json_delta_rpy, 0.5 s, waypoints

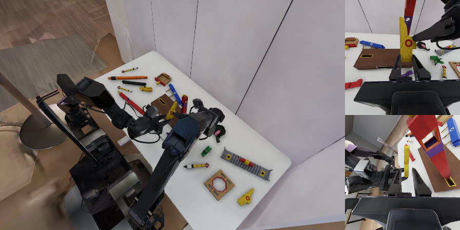R 366 -104 190, -14 95 -28, 72 -10 -69, 29. L 330 -79 159, 96 -9 -25, -7 -99 8, 29. Camera 30 -471 900, 37 43 -82, 76 -65 0

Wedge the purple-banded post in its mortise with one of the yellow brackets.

{"right": {"position": {"x": -3.4, "y": 15.3, "z": -3.9}, "rotation": {"roll": 0.1, "pitch": 0.0, "yaw": 0.5}, "grip": 0.25}, "left": {"position": {"x": 0.7, "y": 0.8, "z": -0.6}, "rotation": {"roll": -0.1, "pitch": 0.0, "yaw": 0.0}, "grip": 0.00}}
